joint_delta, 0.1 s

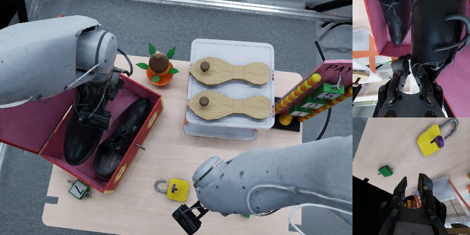R joints 35 -92 -61 -118 -30 -16 22, 245 -88 110, -2 -1 -100, 64 77 -2, 29. L joints -41 -75 64 -86 115 -21 43, 464 207 227, 3 6 -100, 10 99 6, 5. Camera 230 0 943, 24 3 -97, 12 -99 0

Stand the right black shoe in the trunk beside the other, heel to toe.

R477460528531446466489501 L499499499501500499503495
